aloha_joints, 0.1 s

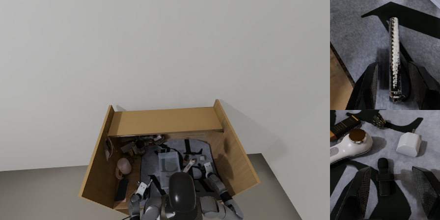R joints 6 -55 5 -20 49 26 -2, 285 -219 63, 80 20 -57, 29 -95 7, 48. L joints 38 25 24 -31 -5 23 -49, 139 221 23, 61 -34 -71, -49 -87 0, 35. Camera -93 65 1111, 69 2 -72, 1 -100 -2
[0.664, 0.431, 0.417, -0.542, -0.084, 0.399, -0.863, 0.43, 0.108, -0.965, 0.086, -0.346, 0.863, 0.453, -0.036, 0.58]

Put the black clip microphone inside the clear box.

[0.716, 0.418, 0.435, -0.609, -0.092, 0.406, -0.867, 0.43, 0.123, -0.966, 0.094, -0.355, 0.864, 0.450, -0.023, 0.58]
